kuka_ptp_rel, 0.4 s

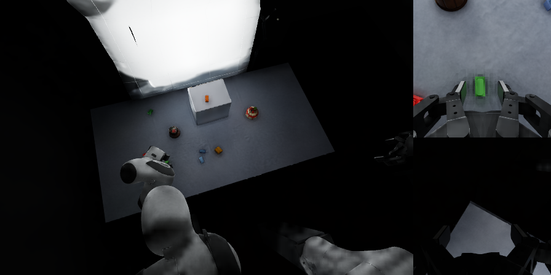R joints 10 -26 -54 -140 -14 127 70, 338 -555 261, 14 9 -99, -53 85 0, 85. L joints -5 31 12 -121 -54 153 54, 597 311 36, 22 -24 -94, -73 -69 0, 45. Camera 356 166 1009, 30 -9 -95, -29 -96 0

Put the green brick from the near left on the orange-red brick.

R: GRIP(85.0)
L: PTP_REL {A1 0.47, A2 1.28, A3 -0.69, A4 0.70, A5 -0.86, A6 0.54, A7 0.78}
L: GRIP(45.4)
